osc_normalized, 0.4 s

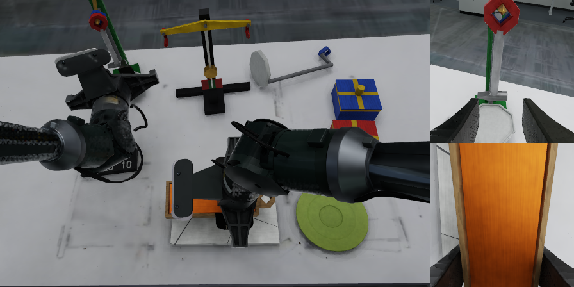R 208 4 78, 19 16 -97, 98 -1 19, 59. L 449 210 157, 95 18 -26, 21 -97 10, 36. Camera 17 -2 569, 52 5 -85, -2 -100 -7

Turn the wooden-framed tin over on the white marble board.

[-0.031, 0.008, -0.055, -0.075, 0.115, -0.082, 0.00, 0.083, 0.029, -0.031, 0.135, -0.018, 0.059, 0.26]
